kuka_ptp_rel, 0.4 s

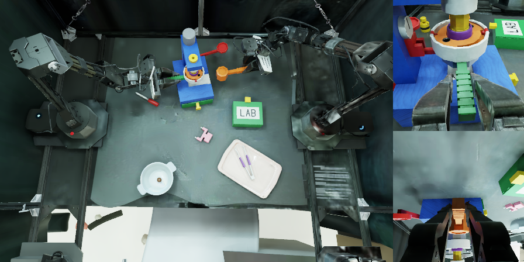R joints -53 -2 36 43 49 -90, 207 -172 98, -14 55 -83, -98 -20 3, 16. L joints 34 8 60 24 -57 -8, 159 87 107, 20 -95 -22, -98 -21 0, 16. Camera -300 20 983, 27 -1 -96, 1 -100 1

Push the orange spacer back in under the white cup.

R: PTP_REL {A1 1.29, A2 0.65, A3 -0.64, A4 -0.95, A5 -0.68, A6 1.68}
R: GRIP(0.0)
L: PTP_REL {A1 0.15, A2 -0.93, A3 -0.04, A4 0.44, A5 0.95, A6 -0.47}
L: GRIP(0.0)
